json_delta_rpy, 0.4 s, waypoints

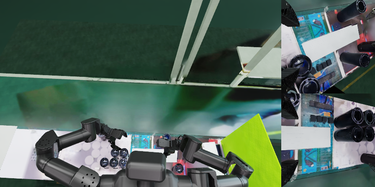R 242 -103 199, 2 51 -86, 100 -4 0, 85. L 287 142 197, -21 -53 -82, -92 38 -1, 86. Camera -4 28 1489, 48 -1 -88, 1 -100 1

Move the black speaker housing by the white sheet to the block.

{"right": {"position": {"x": 5.1, "y": -138.2, "z": -0.4}, "rotation": {"roll": -0.5, "pitch": 0.2, "yaw": -24.1}, "grip": 0.82}, "left": {"position": {"x": 18.0, "y": -134.5, "z": 0.3}, "rotation": {"roll": -4.0, "pitch": 2.2, "yaw": 30.9}}}
